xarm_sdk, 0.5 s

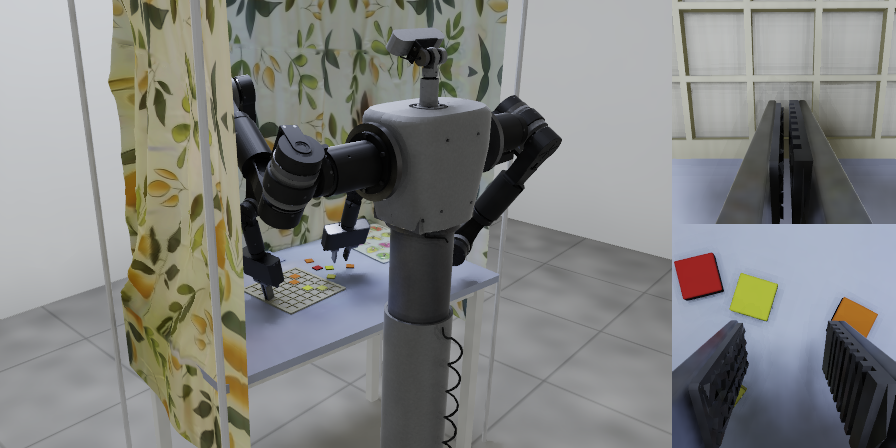R 449 -116 52, 41 -14 -90, -28 -96 2, 35. L 424 181 21, 3 -24 -97, -99 -10 0, 3. Camera -1028 1153 875, 72 -61 -34, -65 -76 0
right.set_servo_cartesian([449.1, -115.7, 51.6, 178.5, -25.7, -15.4])
right.set_gripper_position(369)
left.set_servo_cartesian([423.6, 180.7, 20.5, -179.9, -14.1, -84.1])
left.set_gripper_position(34)

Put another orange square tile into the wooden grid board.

right.set_servo_cartesian([454.3, -159.1, 37.1, 179.8, -24.6, -39.6])
right.set_gripper_position(366)
left.set_servo_cartesian([423.5, 180.9, 20.5, -179.9, -14.0, -84.2])
left.set_gripper_position(14)
